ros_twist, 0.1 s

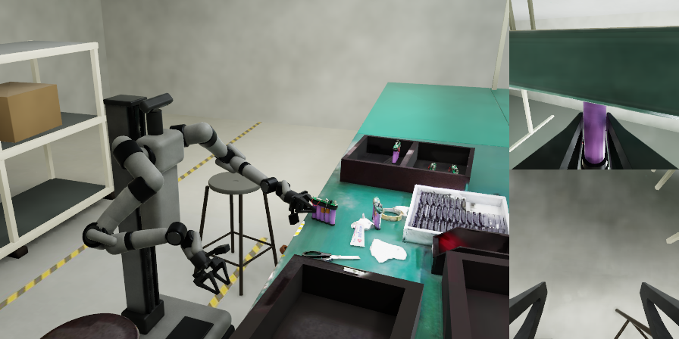R 432 -277 -65, 74 -11 -66, 5 -97 22, 89. L 616 198 43, 93 -32 -14, 33 95 -2, 21. Base. Camera 1042 -1502 844, -35 87 -34, 93 37 0

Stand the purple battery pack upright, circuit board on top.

right_twist: {linear: {x: 0.000, y: 0.000, z: 0.000}, angular: {x: 0.00, y: 0.00, z: 0.00}}
right_gripper: {position: 0.089}
left_twist: {linear: {x: 0.010, y: 0.004, z: -0.001}, angular: {x: -0.01, y: -0.04, z: 0.02}}
left_gripper: {position: 0.000}
cmd_vel: {linear: {x: 0.000, y: 0.000}, angular: {z: 0.00}}
